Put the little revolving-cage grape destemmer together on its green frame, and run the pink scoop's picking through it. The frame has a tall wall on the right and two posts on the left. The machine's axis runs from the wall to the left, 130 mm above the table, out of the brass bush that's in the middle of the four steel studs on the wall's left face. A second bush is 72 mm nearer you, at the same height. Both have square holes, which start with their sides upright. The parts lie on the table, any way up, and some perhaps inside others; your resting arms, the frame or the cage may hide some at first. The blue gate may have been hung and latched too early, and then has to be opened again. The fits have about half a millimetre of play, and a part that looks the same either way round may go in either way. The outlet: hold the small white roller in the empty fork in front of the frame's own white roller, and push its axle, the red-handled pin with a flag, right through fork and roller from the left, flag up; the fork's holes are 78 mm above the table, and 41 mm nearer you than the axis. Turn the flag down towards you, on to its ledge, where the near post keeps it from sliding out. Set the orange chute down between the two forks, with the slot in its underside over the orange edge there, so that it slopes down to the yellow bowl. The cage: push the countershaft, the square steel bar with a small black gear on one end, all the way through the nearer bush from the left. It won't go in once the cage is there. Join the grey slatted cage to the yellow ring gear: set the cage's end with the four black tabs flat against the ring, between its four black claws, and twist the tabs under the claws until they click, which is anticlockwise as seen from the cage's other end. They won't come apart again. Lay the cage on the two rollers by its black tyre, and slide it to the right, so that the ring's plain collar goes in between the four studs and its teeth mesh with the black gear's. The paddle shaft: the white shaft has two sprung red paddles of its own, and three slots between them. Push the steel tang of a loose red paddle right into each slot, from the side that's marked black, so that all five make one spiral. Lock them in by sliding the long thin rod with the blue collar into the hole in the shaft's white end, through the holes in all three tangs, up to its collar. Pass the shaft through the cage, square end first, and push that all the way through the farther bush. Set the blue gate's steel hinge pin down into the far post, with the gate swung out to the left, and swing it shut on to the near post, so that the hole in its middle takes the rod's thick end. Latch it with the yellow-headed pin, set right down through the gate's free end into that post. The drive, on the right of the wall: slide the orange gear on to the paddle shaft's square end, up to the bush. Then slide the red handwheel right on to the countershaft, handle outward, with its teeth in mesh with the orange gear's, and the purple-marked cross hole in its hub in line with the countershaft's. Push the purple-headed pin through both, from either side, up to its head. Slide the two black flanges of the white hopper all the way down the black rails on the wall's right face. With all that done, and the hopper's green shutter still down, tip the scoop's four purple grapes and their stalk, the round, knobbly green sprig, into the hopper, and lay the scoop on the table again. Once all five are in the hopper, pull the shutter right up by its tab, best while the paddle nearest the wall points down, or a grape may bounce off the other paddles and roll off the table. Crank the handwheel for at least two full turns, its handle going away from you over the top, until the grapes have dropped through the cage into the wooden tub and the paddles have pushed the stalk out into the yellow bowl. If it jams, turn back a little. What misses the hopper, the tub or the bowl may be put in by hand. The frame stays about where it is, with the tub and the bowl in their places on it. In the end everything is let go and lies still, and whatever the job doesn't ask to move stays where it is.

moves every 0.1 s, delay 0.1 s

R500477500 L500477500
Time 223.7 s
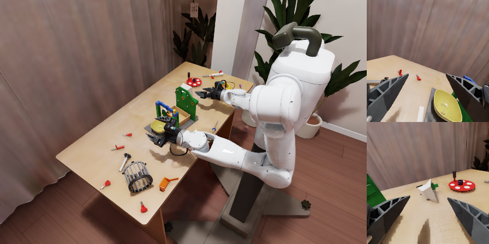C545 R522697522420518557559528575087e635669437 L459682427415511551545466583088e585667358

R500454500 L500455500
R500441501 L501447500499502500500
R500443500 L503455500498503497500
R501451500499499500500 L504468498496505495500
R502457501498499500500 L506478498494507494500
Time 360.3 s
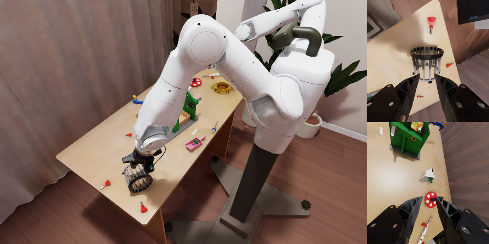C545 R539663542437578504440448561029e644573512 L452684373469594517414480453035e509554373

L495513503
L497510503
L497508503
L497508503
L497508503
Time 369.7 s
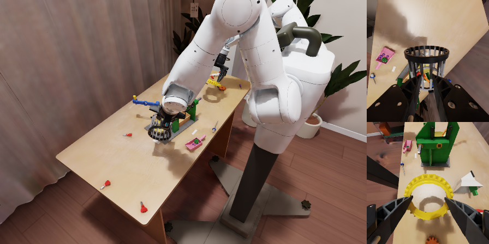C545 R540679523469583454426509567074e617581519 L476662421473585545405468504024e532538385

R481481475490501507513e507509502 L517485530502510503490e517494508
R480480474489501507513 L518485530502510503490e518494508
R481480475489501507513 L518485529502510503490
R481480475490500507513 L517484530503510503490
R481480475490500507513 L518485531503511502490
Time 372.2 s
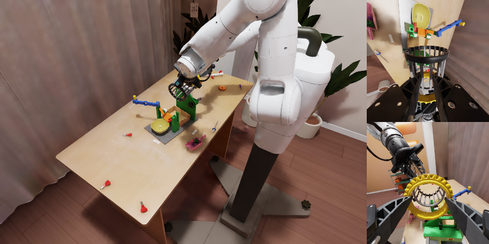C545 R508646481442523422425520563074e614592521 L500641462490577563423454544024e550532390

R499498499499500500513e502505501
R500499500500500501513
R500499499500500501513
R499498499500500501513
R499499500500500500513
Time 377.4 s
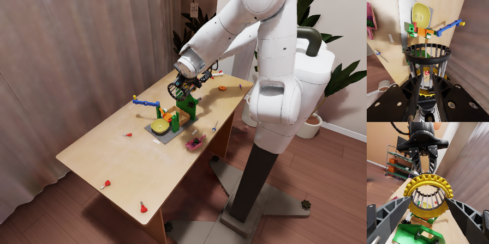C545 R503648476439522424422467553074e613595521 L500641462490577563423454545024e549532389

R500500500502500502513
R500500499501500501513
R500500500500500500512
R501499501500499500512
R503499503500499500512
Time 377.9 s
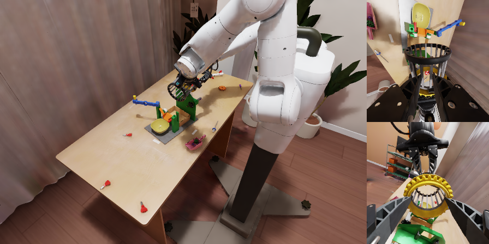C545 R503648476439523424422465553075e613595521 L501641462490577563423454545024e549532389

R503499504500500500512
R503498505500500500512
R500500500500500500512 L498500499
R500500500500500500512 L498500499
R500500500500500500512
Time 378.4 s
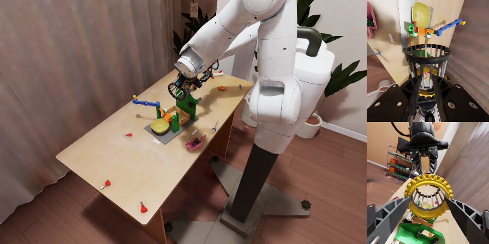C545 R504647477439522424422466552075e614594521 L501641462490577563424454545024e549532389

R501500501500500500512
R501500501500500500512
R501500501500500500486
R501500501500500500486
R500500501500500500490
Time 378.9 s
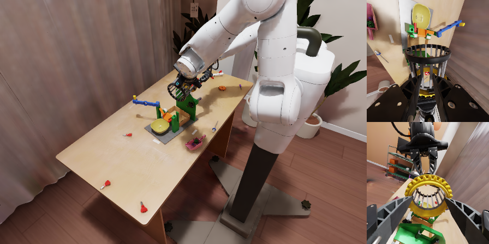C545 R504647477439522424422466553068e614595521 L500641462490577563423454544024e549532389

L502499501
L501499501
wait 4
R506498506
R511496512
R508497511
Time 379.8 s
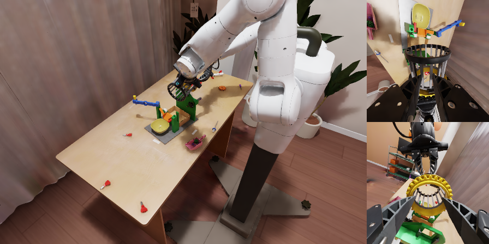C545 R506647479439522424422466552062e615594521 L500641462490577563423454544024e549532389

R506498510
R507497509
R507497511
R506498508
R505499507
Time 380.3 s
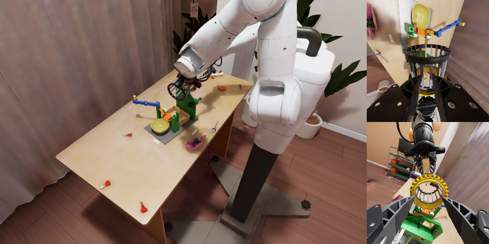C545 R509645483439522424422466552062e619594522 L500641462490577563423454544024e549532389

R504499507
R504499507
R505498507
R504499505
R501500503
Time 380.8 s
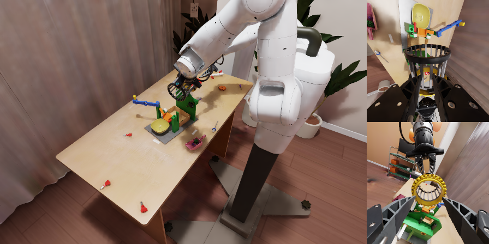C545 R511645486439522424422466552062e621594522 L500641462490577563423454544024e548533389

hold
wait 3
R508506512499503498500 L492511503497502502490
R515512524499506496500 L483522506495505503490
R518515530499508495500 L478528507494506504490
R518514529499508495500 L477529506494505504490
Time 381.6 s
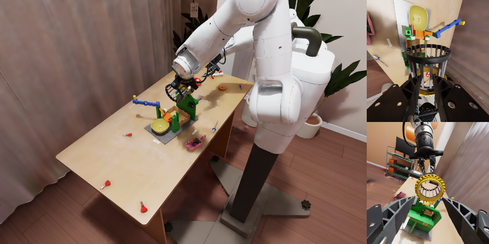C545 R516648493435524428424469558062e626595521 L495647464491580560428453552024e544536395

R518514529498508495500 L478528506494505504490
R518514529498507495500 L478528506494505504490e475519514
R518515529499507495500 L489524507496503502490e479515509
R519515530499508495500e519509497 L501520510
R519515529499508495500e518510496 L506519510499501500490
